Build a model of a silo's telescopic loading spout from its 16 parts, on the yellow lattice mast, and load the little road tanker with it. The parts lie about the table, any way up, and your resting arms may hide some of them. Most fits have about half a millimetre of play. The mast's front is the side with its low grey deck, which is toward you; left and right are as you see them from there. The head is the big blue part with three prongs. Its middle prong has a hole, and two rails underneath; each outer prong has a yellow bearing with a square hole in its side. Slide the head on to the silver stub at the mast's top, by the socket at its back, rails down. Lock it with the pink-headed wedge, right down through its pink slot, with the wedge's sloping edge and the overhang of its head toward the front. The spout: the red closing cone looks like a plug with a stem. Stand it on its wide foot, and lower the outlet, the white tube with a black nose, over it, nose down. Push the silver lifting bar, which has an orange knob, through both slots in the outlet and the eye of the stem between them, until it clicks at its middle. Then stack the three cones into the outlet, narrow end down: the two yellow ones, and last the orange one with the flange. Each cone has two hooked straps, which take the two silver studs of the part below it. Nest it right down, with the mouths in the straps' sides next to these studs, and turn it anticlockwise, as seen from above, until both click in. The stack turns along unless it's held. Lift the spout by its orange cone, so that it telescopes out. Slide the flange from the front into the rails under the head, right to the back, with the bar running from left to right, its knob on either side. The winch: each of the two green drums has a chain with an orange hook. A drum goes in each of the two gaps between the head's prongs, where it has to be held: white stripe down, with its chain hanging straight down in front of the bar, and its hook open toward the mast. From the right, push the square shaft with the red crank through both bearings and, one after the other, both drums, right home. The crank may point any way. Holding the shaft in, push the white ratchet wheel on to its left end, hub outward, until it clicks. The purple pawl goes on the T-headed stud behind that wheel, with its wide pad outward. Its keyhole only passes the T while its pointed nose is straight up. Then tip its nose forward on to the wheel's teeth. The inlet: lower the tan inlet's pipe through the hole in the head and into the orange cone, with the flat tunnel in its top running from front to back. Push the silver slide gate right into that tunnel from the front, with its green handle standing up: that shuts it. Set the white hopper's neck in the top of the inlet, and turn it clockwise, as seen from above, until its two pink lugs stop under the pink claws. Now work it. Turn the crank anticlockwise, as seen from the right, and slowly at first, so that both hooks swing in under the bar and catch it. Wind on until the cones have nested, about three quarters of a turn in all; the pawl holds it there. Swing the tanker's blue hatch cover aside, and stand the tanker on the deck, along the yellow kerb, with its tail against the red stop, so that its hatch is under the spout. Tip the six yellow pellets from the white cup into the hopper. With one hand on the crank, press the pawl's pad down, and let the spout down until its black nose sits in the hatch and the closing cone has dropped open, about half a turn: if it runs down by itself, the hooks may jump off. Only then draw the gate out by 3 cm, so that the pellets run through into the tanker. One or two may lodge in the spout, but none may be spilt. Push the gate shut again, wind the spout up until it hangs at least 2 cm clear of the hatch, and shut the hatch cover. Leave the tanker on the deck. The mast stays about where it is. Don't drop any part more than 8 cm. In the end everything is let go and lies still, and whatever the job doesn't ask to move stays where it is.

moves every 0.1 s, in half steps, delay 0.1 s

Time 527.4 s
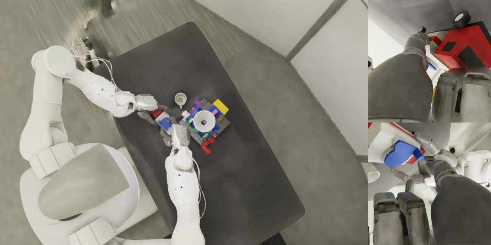C582 R477795289449577539439500421032e502723178 L469812302540581458572501569066e382718334

L504498493e494510501
L503500495
L506498494
L505498496498502499490
